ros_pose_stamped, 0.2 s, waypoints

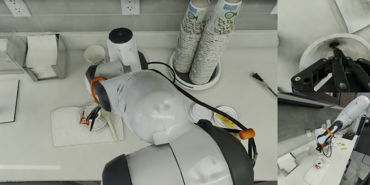R 635 279 43, 1 0 -100, 14 99 0, 7. Camera 204 157 893, 44 7 -89, 14 -99 -1
pose: {position: {x: 0.6353, y: 0.2785, z: 0.0428}, orientation: {x: 0.070, y: 0.998, z: 0.002, w: 0.007}}
gripper: {position: 0.0070}

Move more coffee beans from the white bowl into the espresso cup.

pose: {position: {x: 0.6025, y: 0.3064, z: 0.0936}, orientation: {x: 0.068, y: 0.998, z: -0.001, w: 0.004}}
gripper: {position: 0.0000}
